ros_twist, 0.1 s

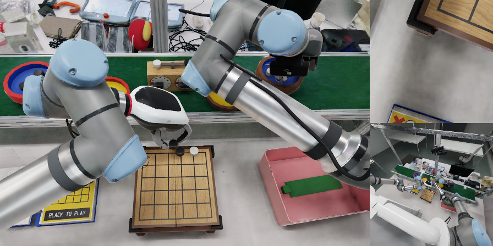R 695 -401 66, 6 14 -99, 68 -73 -6, 27, tips -36 108 200, -34 151 201, -24 122 123, -45 121 109, -64 116 91. L 505 -40 5, -50 -23 -84, 52 -85 -7, 27, tips 40 108 195, 36 151 197, 26 121 120, 47 120 105, 66 113 87. Camera 194 -24 623, 52 -8 -85, -7 -100 5

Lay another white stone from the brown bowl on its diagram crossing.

right_twist: {linear: {x: 0.000, y: 0.000, z: 0.000}, angular: {x: 0.00, y: 0.00, z: 0.00}}
right_gripper: {position: 0.000}
right_thumb: {thumb_x: 0.000, thumb_y: 0.000, thumb_z: 0.000}
right_index: {index_x: 0.000, index_y: 0.000, index_z: 0.000}
right_middle: {middle_x: 0.000, middle_y: 0.000, middle_z: 0.000}
right_ring: {ring_x: 0.000, ring_y: 0.000, ring_z: 0.000}
right_little: {little_x: 0.000, little_y: 0.000, little_z: 0.000}
left_twist: {linear: {x: -0.077, y: -0.156, z: -0.087}, angular: {x: 0.01, y: 0.00, z: -0.12}}
left_gripper: {position: 0.000}
left_thumb: {thumb_x: 0.000, thumb_y: 0.000, thumb_z: 0.000}
left_index: {index_x: 0.000, index_y: 0.000, index_z: 0.000}
left_middle: {middle_x: 0.000, middle_y: 0.000, middle_z: 0.000}
left_ring: {ring_x: 0.000, ring_y: 0.000, ring_z: 0.000}
left_little: {little_x: 0.000, little_y: 0.000, little_z: 0.000}
